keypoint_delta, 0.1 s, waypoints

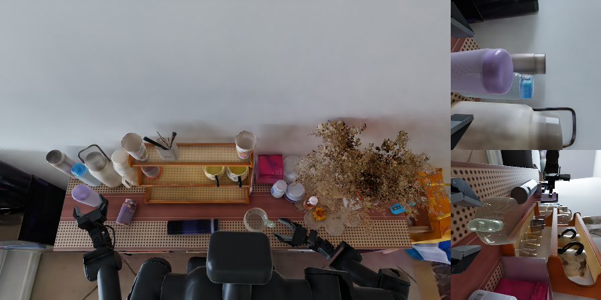R 220 1255 174, -88 18 44, 44 0 90, 56. L -610 1190 284, -49 10 86, 87 1 49, 100. Camera 1302, -1 92 40, 100 1 0

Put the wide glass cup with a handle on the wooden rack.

R482501510502498504498498496 L511498474506516496510512508
